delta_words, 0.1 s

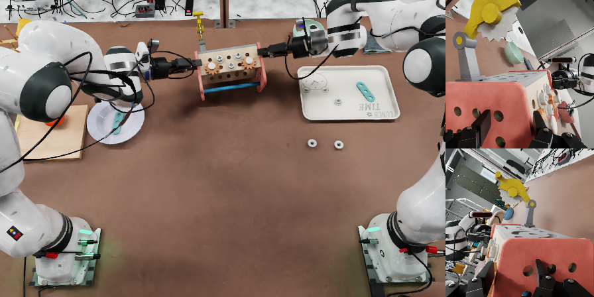R 122 872 818, -97 24 4, 22 82 53, 56. L -115 881 777, 91 26 33, 39 -83 -41, 55. Camera 1049, -2 90 44, 100 2 0

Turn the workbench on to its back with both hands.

R left 30 up 4 near 15 tipnear 11 ccw 2 close 1 L right 36 up 7 away 5 tipnear 8 cw 4 tipright 5 close 1
